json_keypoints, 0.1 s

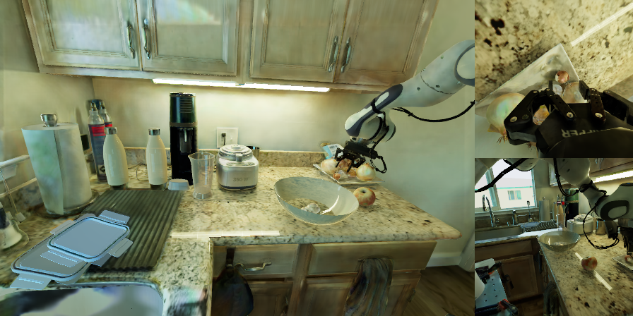R 741 -237 87, 31 0 -95, 72 65 23, 51. Camera 89 679 439, 86 -39 -32, -40 -92 5
{"arm": {"points": [704.4, -237.0, 201.3, 715.4, -259.8, 78.7, 766.8, -213.2, 95.4]}}

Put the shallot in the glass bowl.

{"arm": {"points": [712.6, -237.1, 174.0, 723.5, -260.0, 51.3, 775.2, -213.0, 68.2]}}
